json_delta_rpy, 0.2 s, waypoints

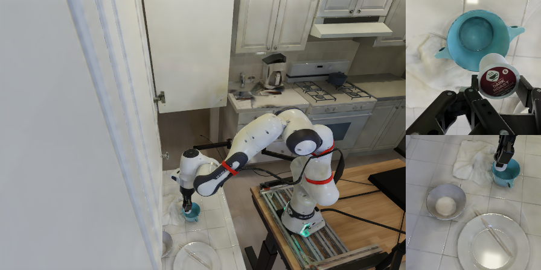R 563 -158 135, 13 3 -99, 3 100 4, 50. Camera 656 510 1082, -21 -77 -60, -96 26 0

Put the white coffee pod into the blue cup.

{"arm": {"position": {"x": -16.3, "y": -8.9, "z": -2.2}, "rotation": {"roll": -1.9, "pitch": -1.2, "yaw": -2.6}, "grip": 0.11}}
